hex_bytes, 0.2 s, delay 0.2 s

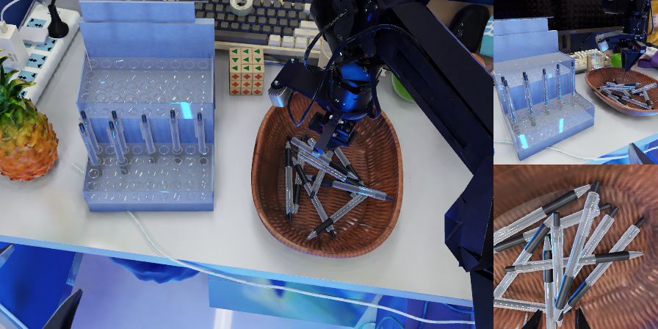R 150 621 457, -1 100 4, 50 -3 87, 20. L -195 539 211, 52 2 85, 85 1 -52, 88. Camera 724, 3 83 55, 100 -4 0

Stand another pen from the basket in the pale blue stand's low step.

7FE801805800800800C27800800800800800800000
